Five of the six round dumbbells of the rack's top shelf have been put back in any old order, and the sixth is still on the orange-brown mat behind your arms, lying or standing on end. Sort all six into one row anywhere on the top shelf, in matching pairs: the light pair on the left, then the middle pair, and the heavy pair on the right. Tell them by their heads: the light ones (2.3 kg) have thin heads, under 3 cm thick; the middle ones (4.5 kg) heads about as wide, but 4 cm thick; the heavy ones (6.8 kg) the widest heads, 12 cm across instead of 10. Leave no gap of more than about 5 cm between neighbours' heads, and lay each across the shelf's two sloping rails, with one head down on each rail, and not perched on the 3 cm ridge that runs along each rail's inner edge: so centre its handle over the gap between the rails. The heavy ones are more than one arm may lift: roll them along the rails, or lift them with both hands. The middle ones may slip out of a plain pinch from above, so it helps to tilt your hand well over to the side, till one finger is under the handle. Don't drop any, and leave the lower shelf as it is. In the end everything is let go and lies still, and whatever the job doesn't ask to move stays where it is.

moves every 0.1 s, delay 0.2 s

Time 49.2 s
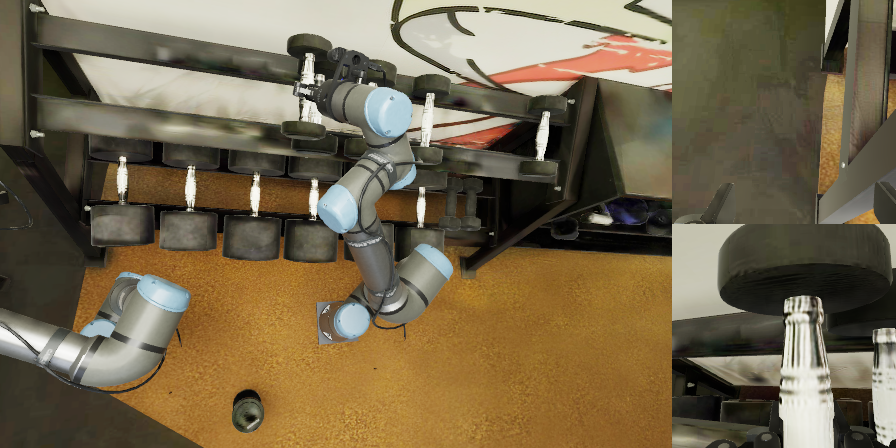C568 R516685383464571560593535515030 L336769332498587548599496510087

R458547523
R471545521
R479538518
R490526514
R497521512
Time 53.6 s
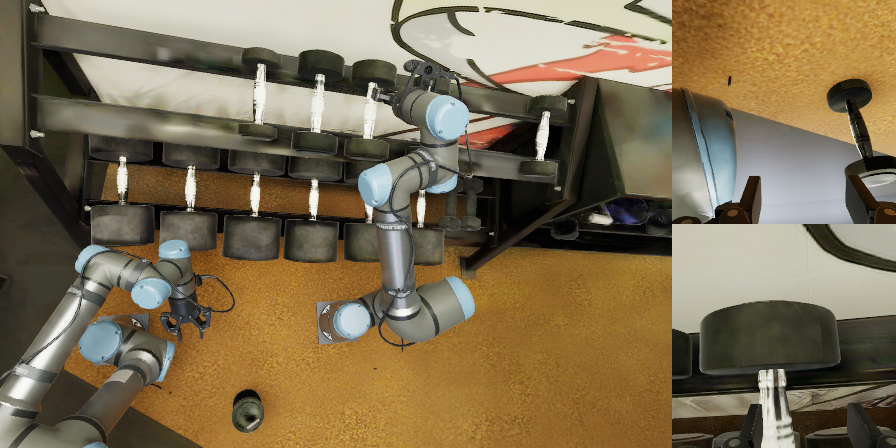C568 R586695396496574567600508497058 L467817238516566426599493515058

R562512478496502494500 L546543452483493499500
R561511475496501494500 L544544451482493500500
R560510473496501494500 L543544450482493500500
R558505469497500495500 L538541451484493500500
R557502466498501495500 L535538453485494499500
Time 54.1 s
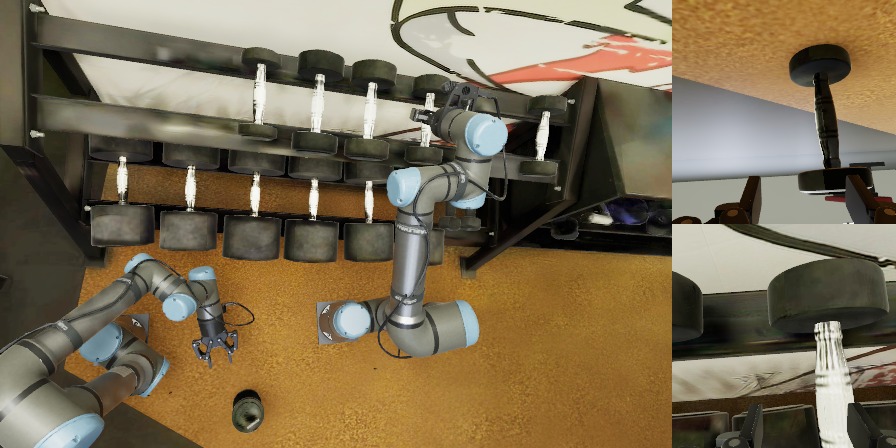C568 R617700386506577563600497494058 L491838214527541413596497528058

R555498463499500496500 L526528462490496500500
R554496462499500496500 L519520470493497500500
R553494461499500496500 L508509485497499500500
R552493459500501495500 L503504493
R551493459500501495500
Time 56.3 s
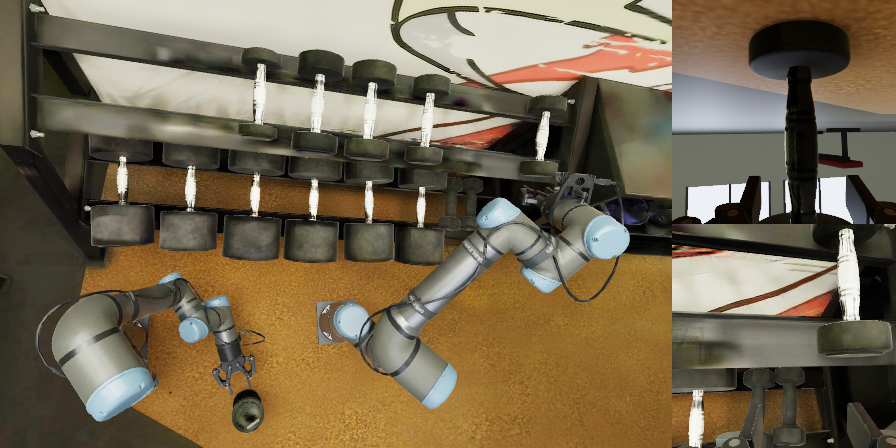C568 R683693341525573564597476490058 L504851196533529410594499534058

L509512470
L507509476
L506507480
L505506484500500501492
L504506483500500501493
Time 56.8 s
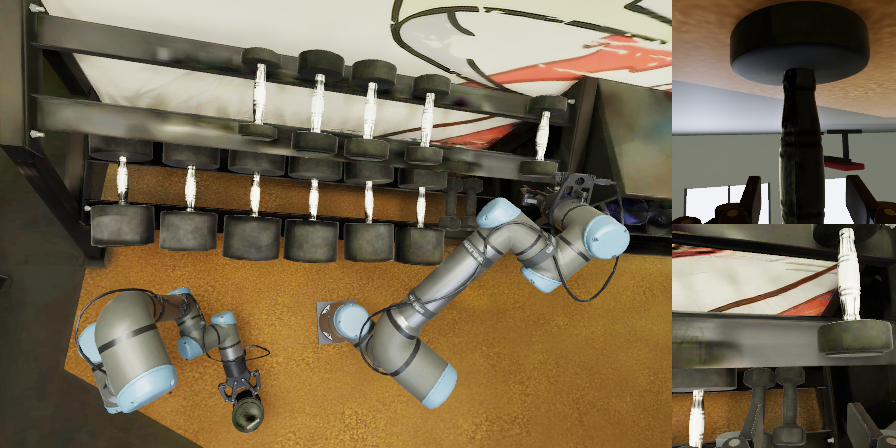C568 R683693341525573563597476490058 L509855184532529410594499534058

L503505484500500501481
L503505486500500500489
L502503492500500500481
L501500497500500500492
L500498500500500500485
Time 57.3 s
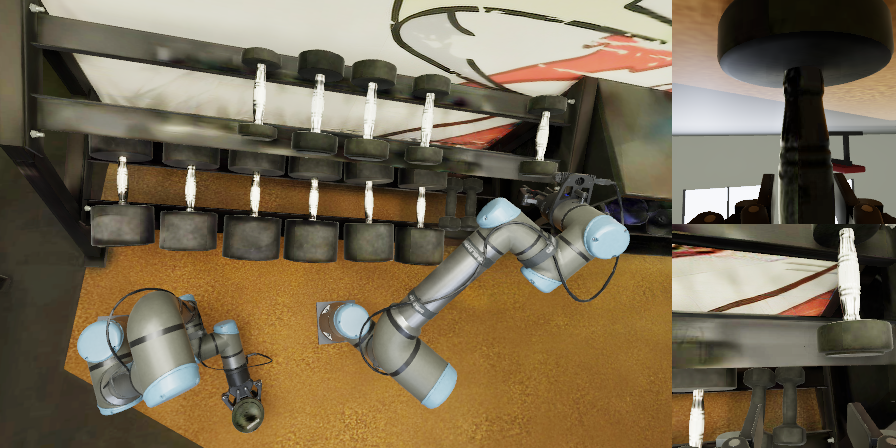C568 R683693341525573563597476490058 L511858178532529410594500534039

L500497500500500500493
L500497500500500500487
L500496500500500500491
L500496500500500500491
L500497500500500499491
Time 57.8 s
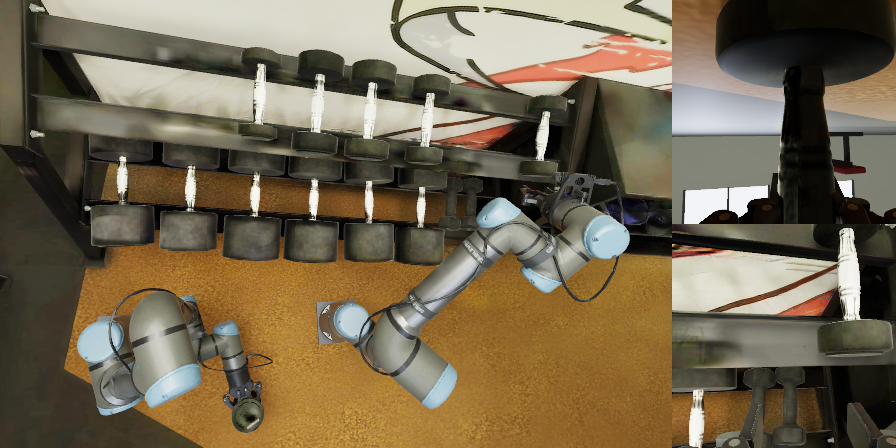C568 R683693341525573563597476490058 L511857178532530410594500534027

L500498500
L500497499
L501498500
L501498500
hold
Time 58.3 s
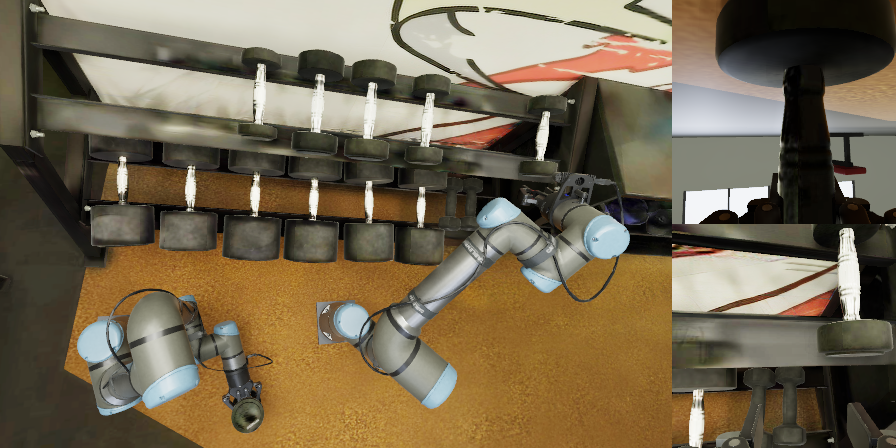C568 R683693341525573563597476490058 L511857178532530410594500534027

hold
L501496500
L500493500
L500483500
L499476500
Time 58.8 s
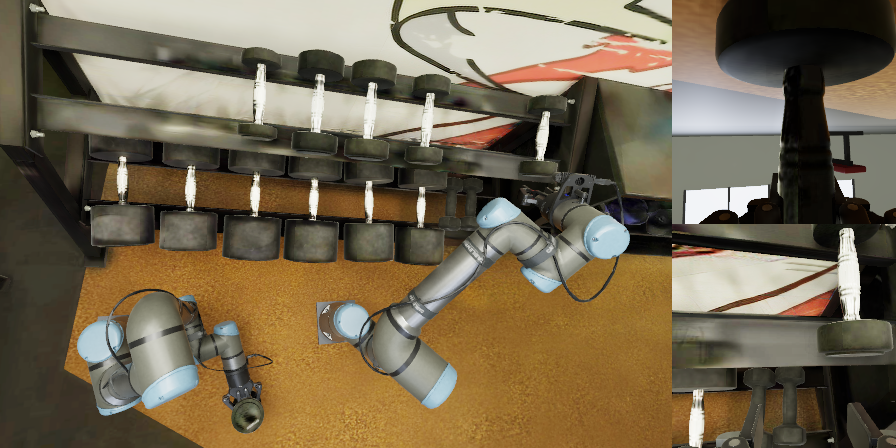C568 R683693341525573563597476490058 L511856178532530410594500534027

L500466502
L499463503
L498462513503500501490
L497465521506500501490
L494467532507500500490
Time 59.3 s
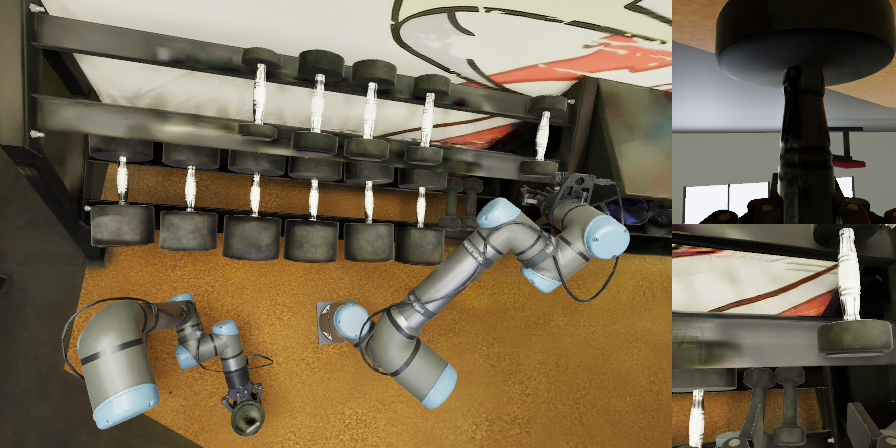C568 R683693341525573563597476490058 L510840180532531411594500534027

L491469535506500500490
L488468543507501501490
L485468546509502502490
L480463554512504502490
L476460558513504503490
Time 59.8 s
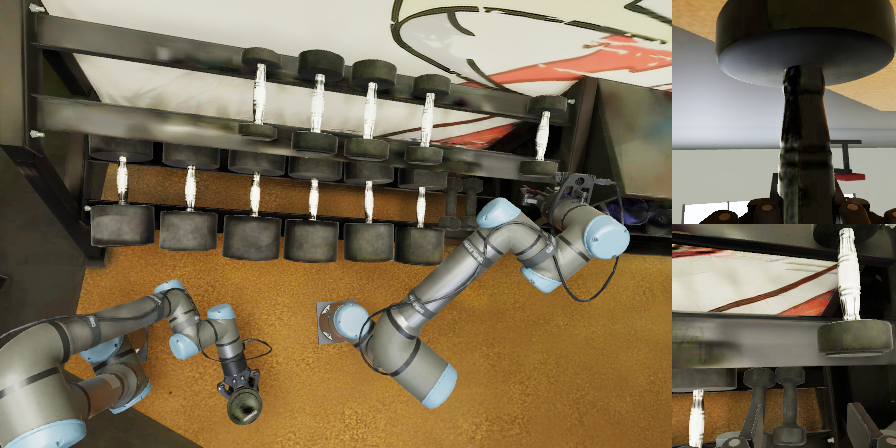C568 R683693341525573563597476490058 L505826196530541414594499533027

L473456563515505504490
L472457563515504504490
L470456563516504504490
L469457562516504504490
L468456561517504504490
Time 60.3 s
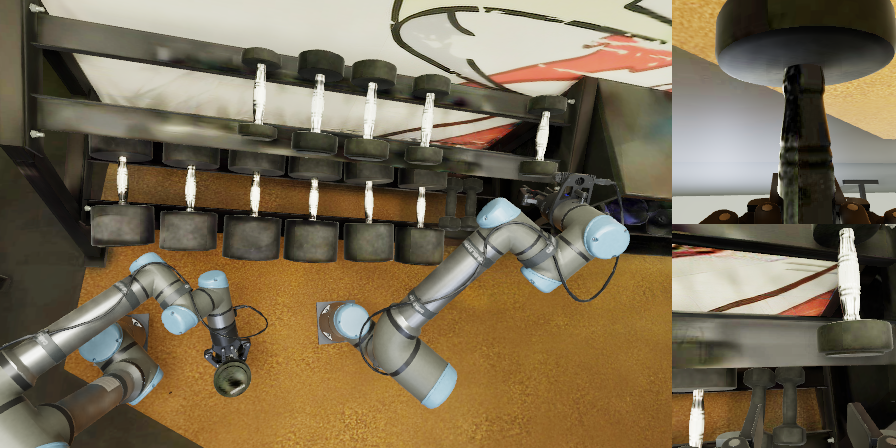C568 R683693341525573563597476490058 L493807223522561424596498526027

L468457561517504503490
L467456562518503503490
L467457562518503503490
L466456562518502503490
L466456561517502503490
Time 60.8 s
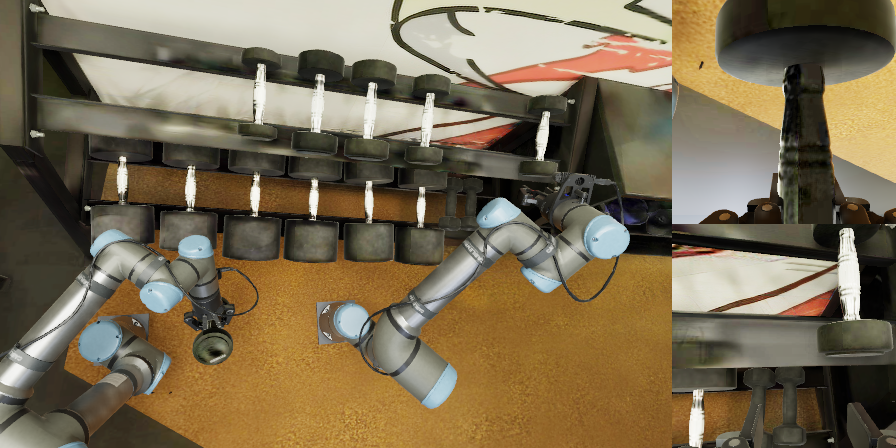C568 R683693341525573563597476490058 L478787251515580443598497521027

L466455561518502503490
L466456561518502503490
L466456561518502502490
L465456561518502502490
L465455561518503502490
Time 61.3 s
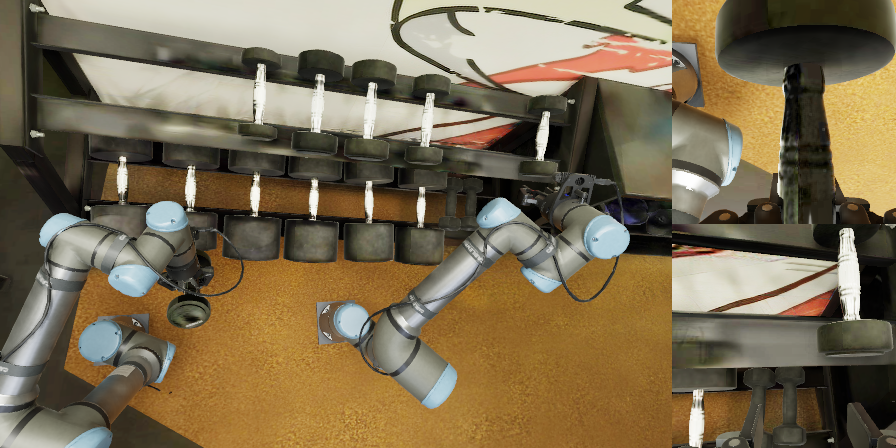C568 R683693341525573563597476490058 L462767279510594467598495517027

L465455562518502503490
L466455562518502503490
L466455562518502503490
L465455562519502503490
L465454562519502503490
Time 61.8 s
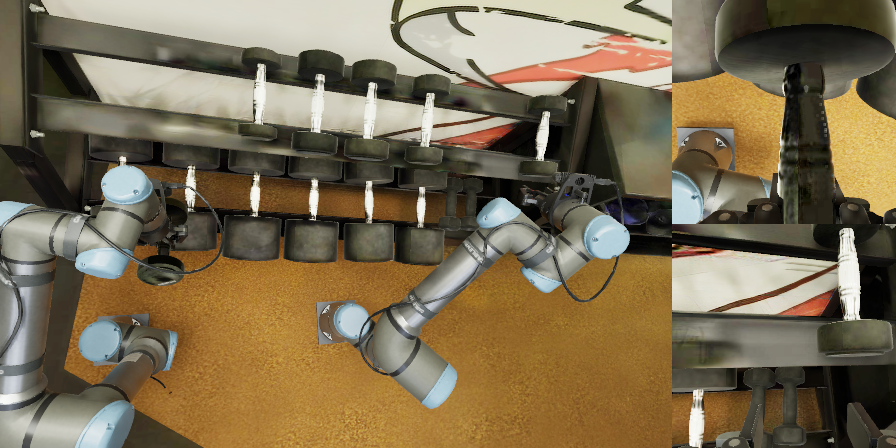C568 R683693341525573563597476490058 L446746306506600495599495512027

L465454561519501503490
L465453562518502502490
L465454562518502502490
L465454563518502503490
L466456564518501503490
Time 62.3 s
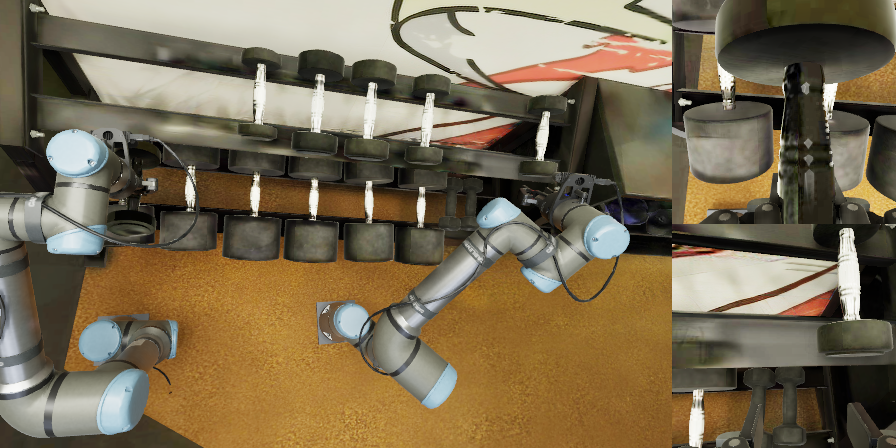C568 R683693341525573563597476490058 L428723336502596527600496507027

L465458565518502503490
L465463568517502502490
L464467569516502502490
L466473569514502502490
L467477567513502502490
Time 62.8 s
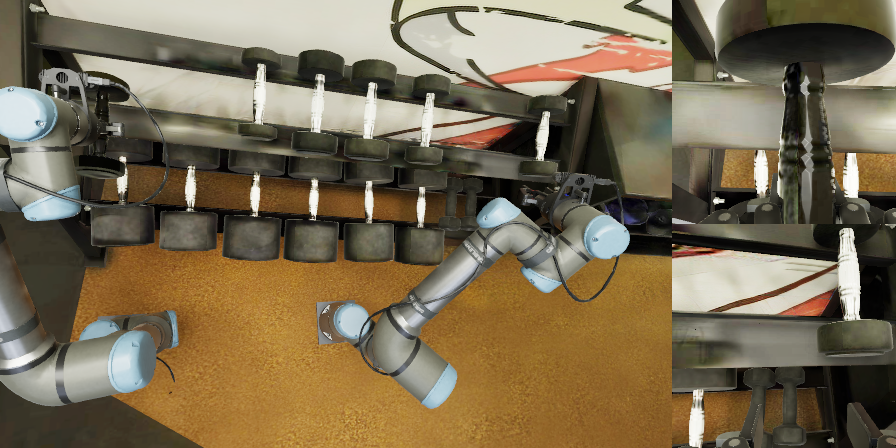C568 R683693341525573563597476490058 L414707363500587549600498504027

L473486558511502501490
L477493551509501501490
L486506536506501501490
L490515529504501501490
L495523519
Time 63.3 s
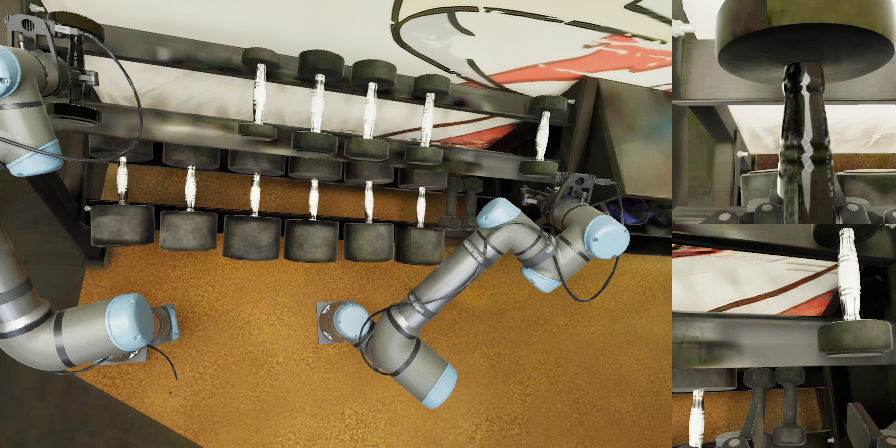C568 R683693341525573563597476490058 L402702388500578562600499501027

L496524515
L498522510
L499516507
L499510505
L499508503
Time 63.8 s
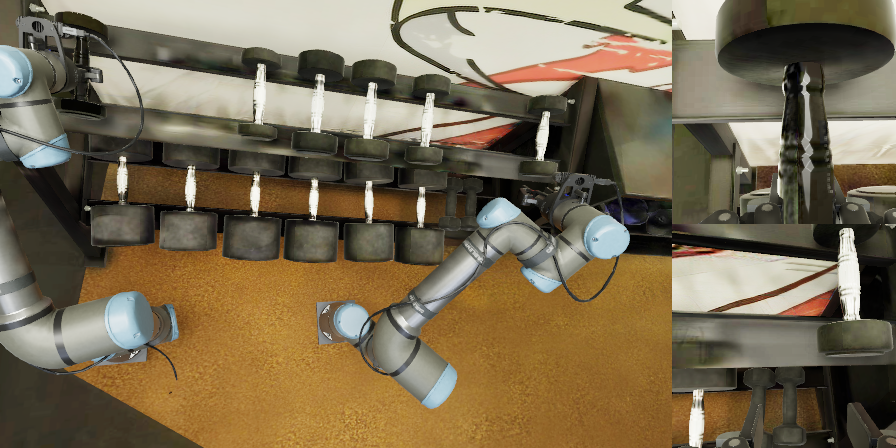C568 R683693341525573563597476490058 L401713395501578563600499500027

L498503502
hold
hold
hold
L499499500500499501531
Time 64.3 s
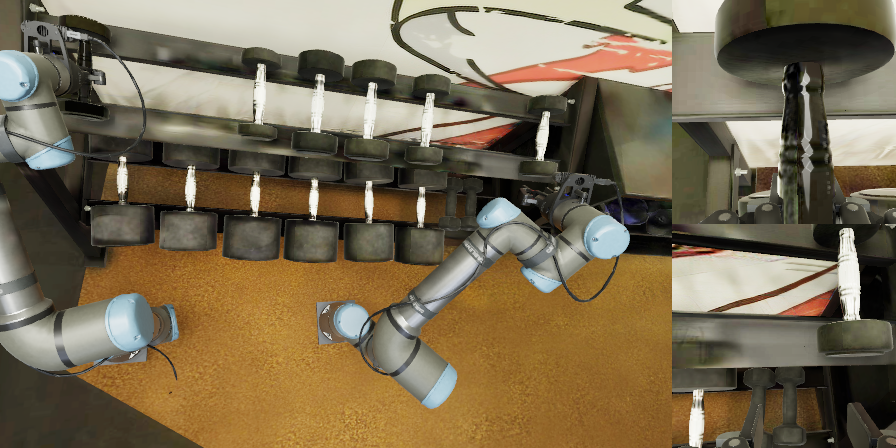C568 R683693341525573563597476490058 L401715395501577563600499500027

L499499500500499501531
L499499500500499501531
L498501499500500501520
L499493493500500500506
L499485486
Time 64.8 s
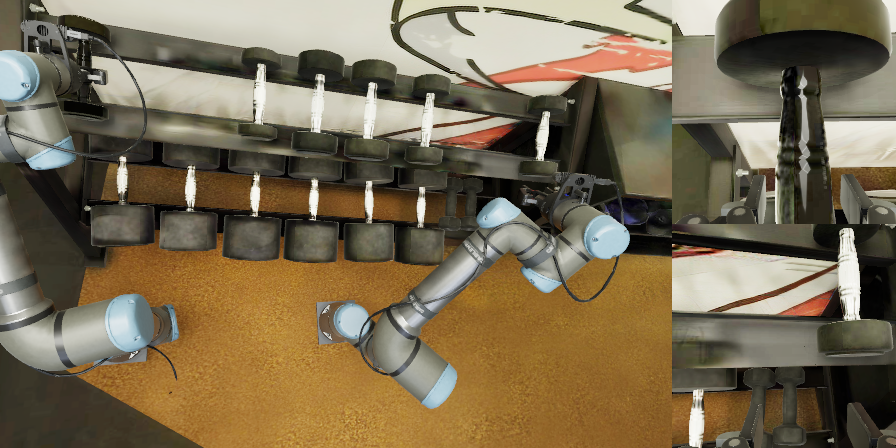C568 R683693341525573563597476490058 L400715395500577564600500500058

L503474478
L506469474
L520471477499500500500
L533477482
L554485488497501499500
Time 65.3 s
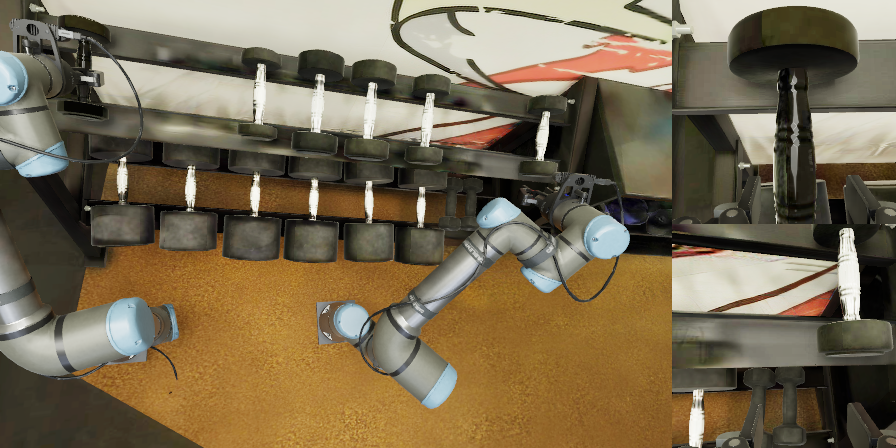C568 R683693341525573563597476490058 L403704386500577564600499500058

L565489491496501498500
L574493494496501497500
L575494495498501498500
L576497495498501498500
L577497495499501498500
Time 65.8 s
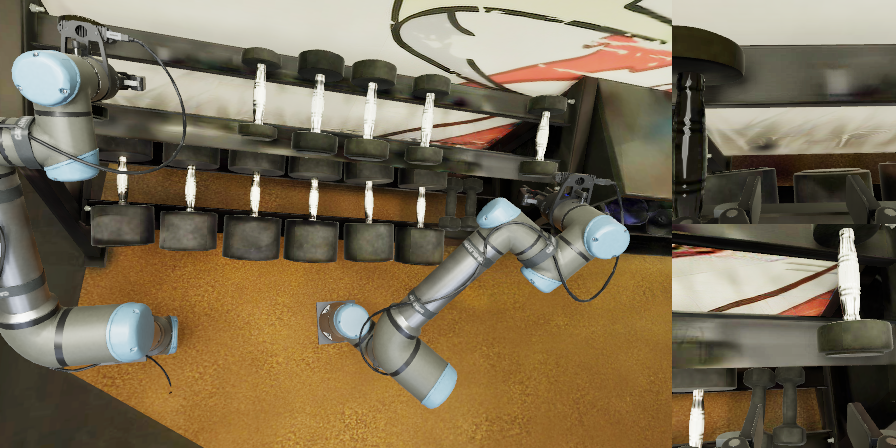C568 R683693341525573563597476490058 L432698383504579561600496499058

L577498495499500497500
L577499496500501497500
L577501496500501497500
L577502496501501497500
L572505498502501497500
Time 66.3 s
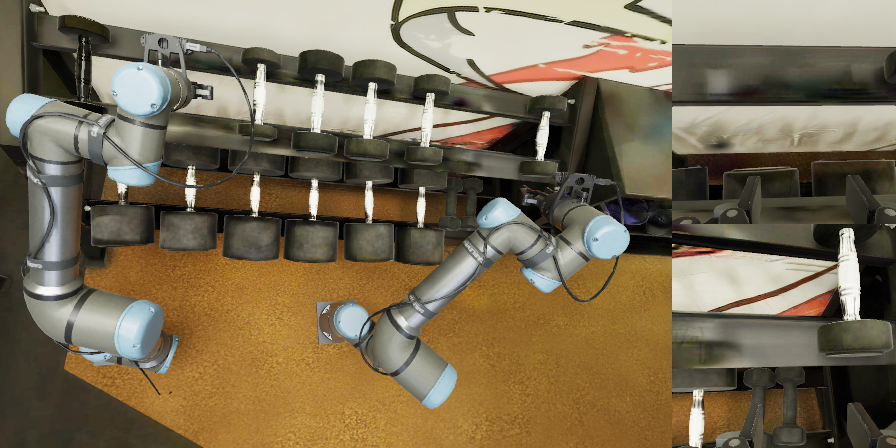C568 R683693341525573563597476490058 L468696382508579561600492497058

L567508501502501497500
L550510504
L538510505501500498500
L518507504
L508504502
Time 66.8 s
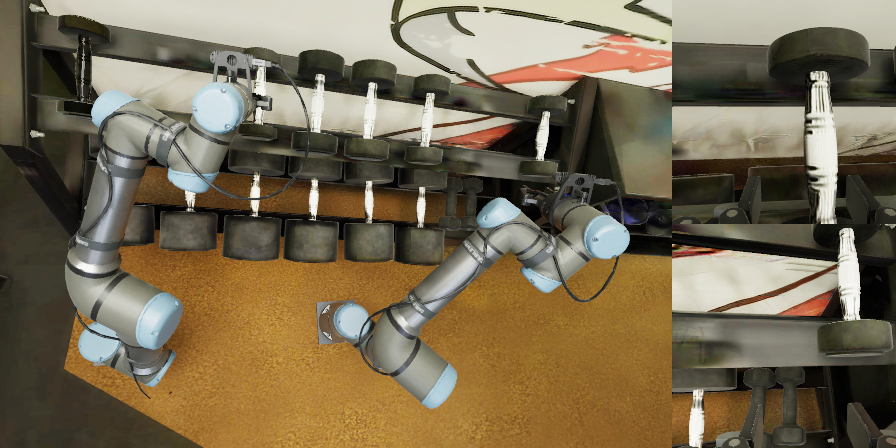C568 R683693341525573563597476490058 L495699383512577563599488495058

L501503501
L500502501
hold
hold
hold
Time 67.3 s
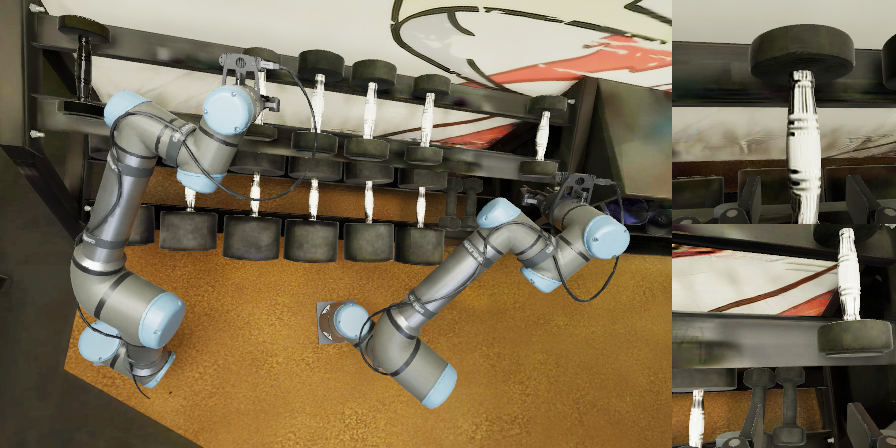C568 R683693341525573563597476490058 L497700383513576563599487496058

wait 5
L502507505
L505515511
L507522517
L506521518501499500500
L504519516
L503515513
L502512510500500500492
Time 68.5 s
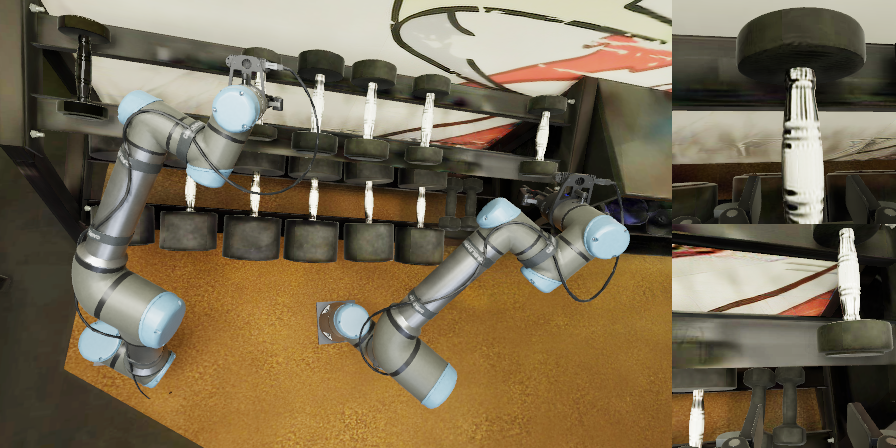C568 R683693341525573563597476490058 L499709390512576563599488496058

L502512511500500500492
L502514511500500500481
L502513511500500500489
L501507506500500500483
L500502502500500500493
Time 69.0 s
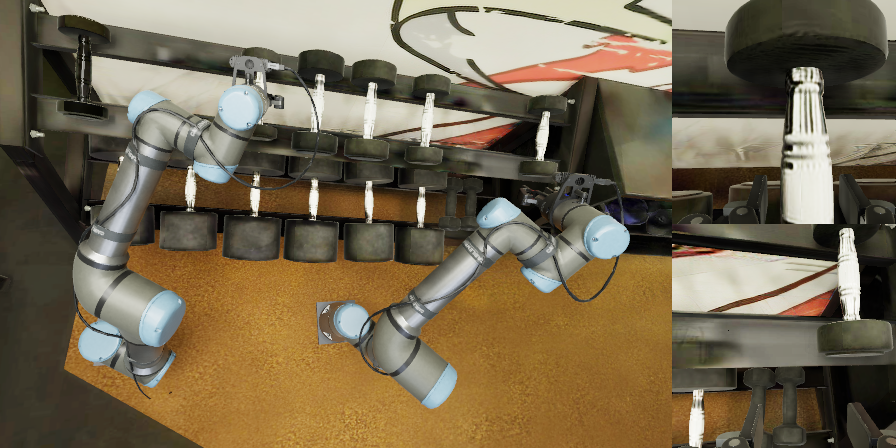C568 R683693341525573563597476490058 L500714395512576564599488497040

L500501500500500500479
L500501500500500500485
L500499500500500500486
L499500500500500500491
L499500500500500500491
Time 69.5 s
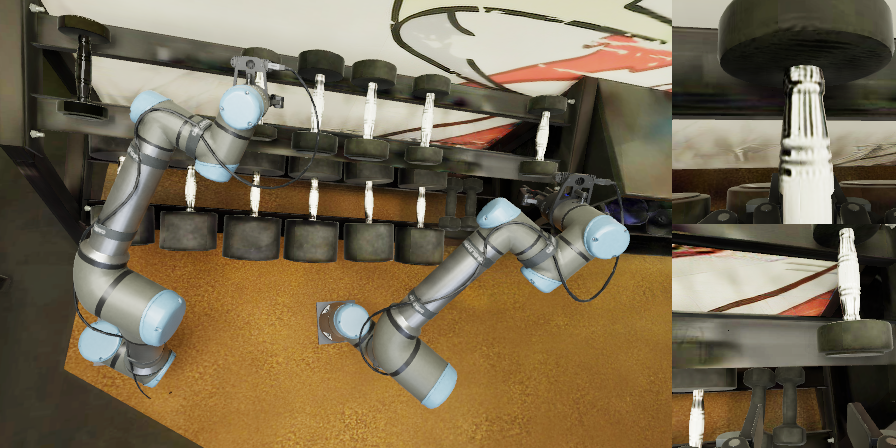C568 R683693341525573563597476490058 L500715396512576564599488496028

L499500500500500500491
hold
L499497500
L499495499
L499491499
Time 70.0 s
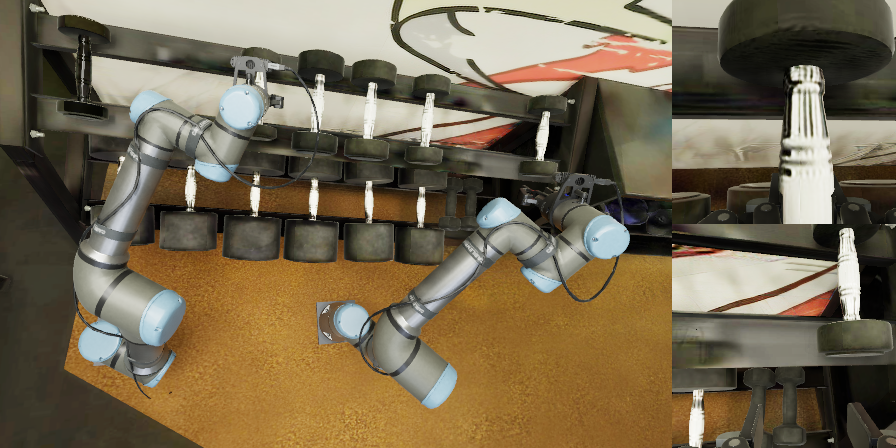C568 R683693341525573563597476490058 L500715396512577563599488496028

L499487498
L499479496
L499473493
L492471491
L487475491
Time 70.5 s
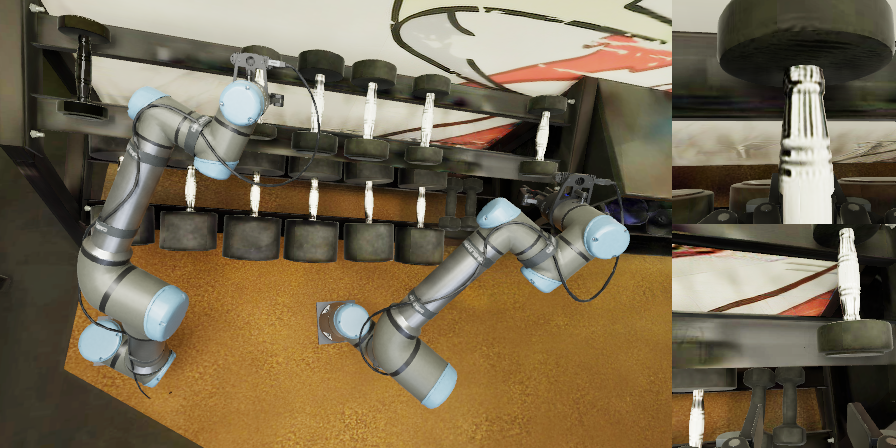C568 R683693341525573563597476490058 L500710394511577562599488497028

L469479492
L456477492
L438477492
L432476492
L430481494
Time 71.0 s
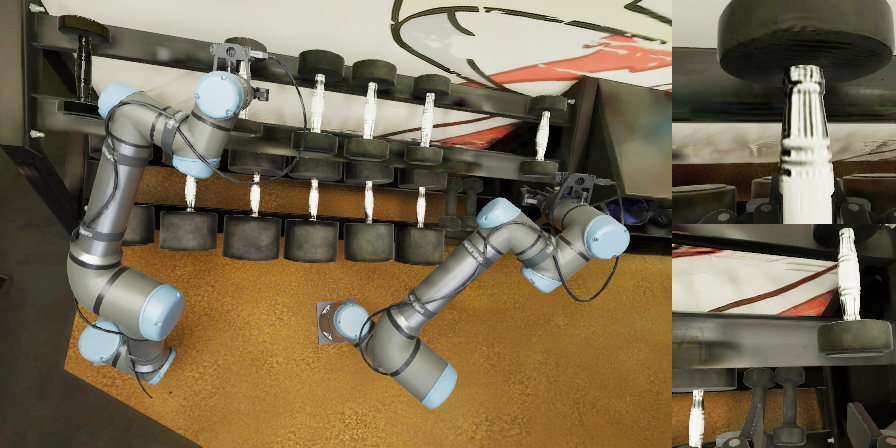C568 R683693341525573563597476490058 L485703391511578562599488497028

L435487496
L435501502
L430507505
L433511506
L440509505
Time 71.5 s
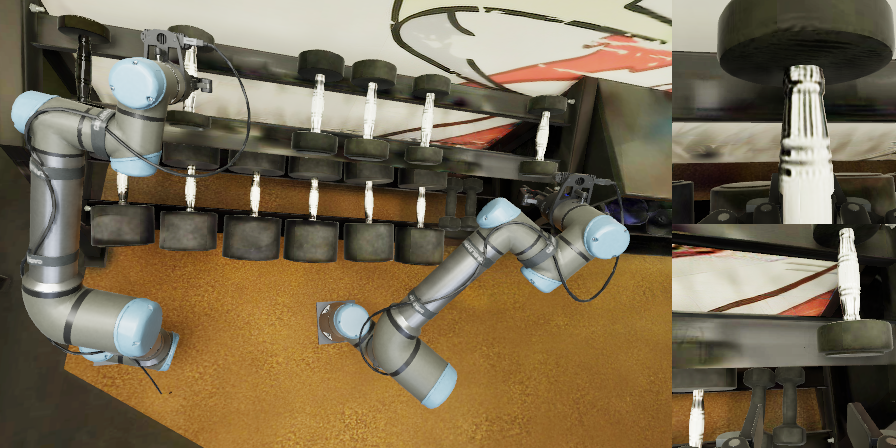C568 R683693341525573563597476490058 L454703390511578562599488497028

L458508505
L470509505
L487512506
L494515507
L500511505
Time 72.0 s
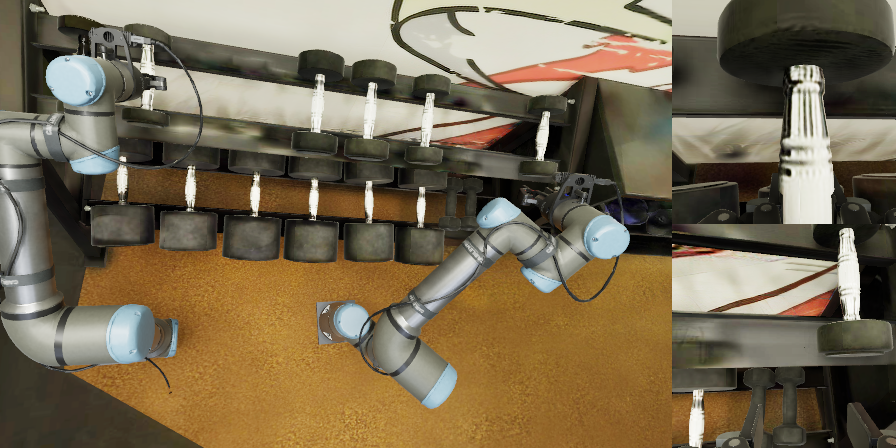C568 R683693341525573563597476490058 L434711393511578562599488497028

L500506503
hold
L501497500
L501497500
L501497500
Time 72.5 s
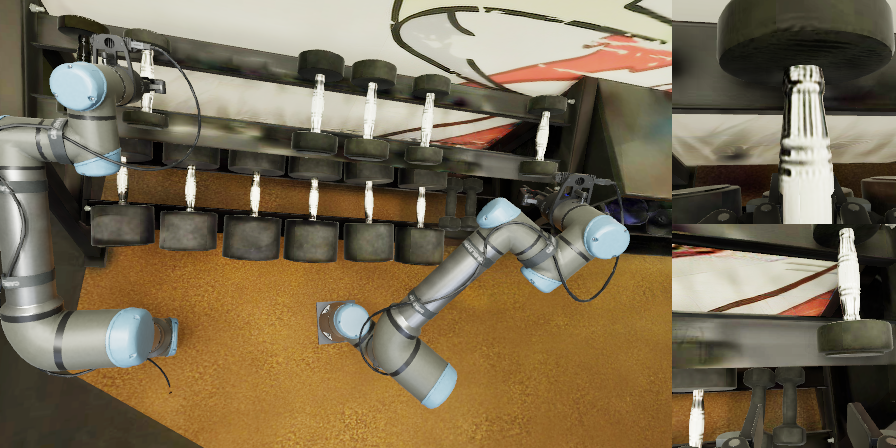C568 R683693341525573563597476490058 L434715394512577563599488497028

L500497500
L500497500
L501497500
L501497500
R492502507501498504500 L500497500501501500531
R484503513502497508500 L500497500501501500531
R469506524503494516500 L501496499501501500531
R460507531504492520500 L501497499501500500518
R449509540504490526500 L499489491501500500505
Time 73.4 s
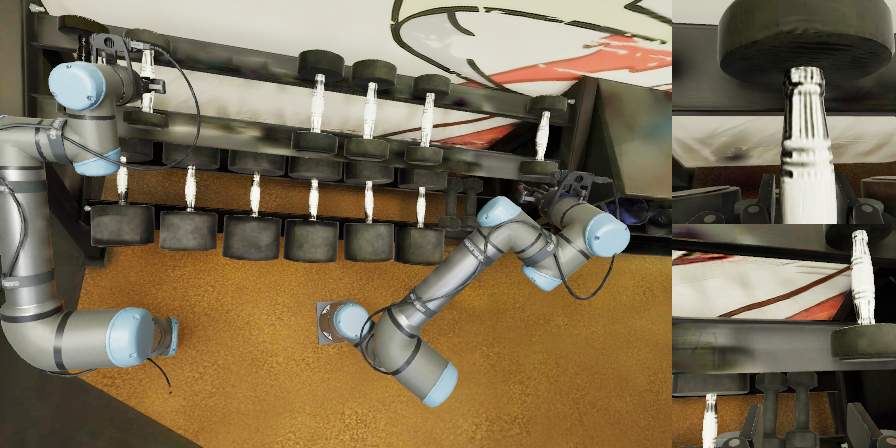C568 R677694344516574565599485493058 L434715394512577563599488496053

R444509543504489528500 L497481484
R441510546503488530500 L492471472
R442509545503488530500 L488466467
R443510546502488530500 L478468457
R442509545501488530500 L471473452500500501500
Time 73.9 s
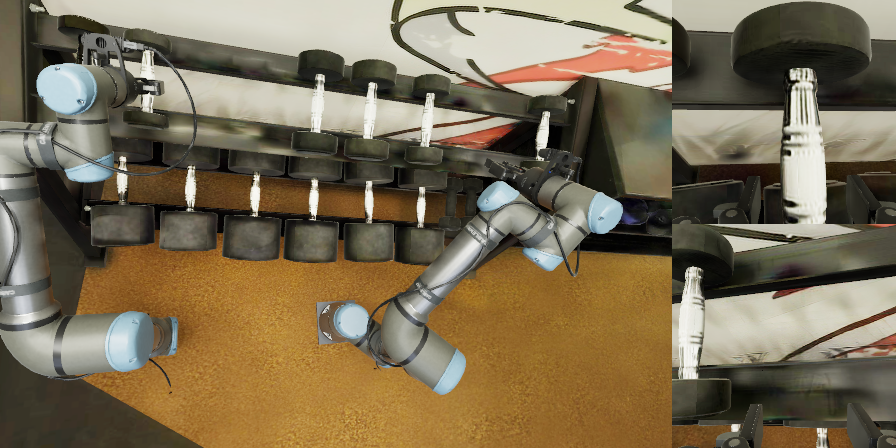C568 R652698363472568568595529511058 L432706386512576564599488496058

R447509542501488526500 L464481447500500503500
R452509539500490522500 L463486447500499503500
R465509530500493515500 L461489445501499504500
R473507523500495511500 L462491446501499504500
R487504511500497505500 L462492446501498505500
